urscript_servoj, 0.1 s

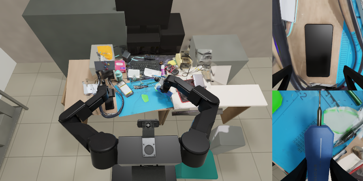R joints -62 32 78 -69 -65 20 69, 523 -172 75, 8 13 -99, 84 -54 0, 37. L joints 50 -45 -67 94 69 54 -72, 468 287 87, 17 2 -99, 17 -99 0, 88. Camera -116 45 1207, 49 1 -87, -2 -100 -2
servoj([-1.0885, 0.5543, 1.3637, -1.2031, -1.1337, 0.3518, 1.2124]) # right
rq_move(162) # right
servoj([0.8761, -0.7786, -1.1657, 1.6368, 1.2067, 0.9452, -1.2581]) # left
rq_move(31) # left

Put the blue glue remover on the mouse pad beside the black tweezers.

servoj([-1.0971, 0.6145, 1.3782, -1.2119, -1.1108, 0.4587, 1.1838]) # right
rq_move(255) # right
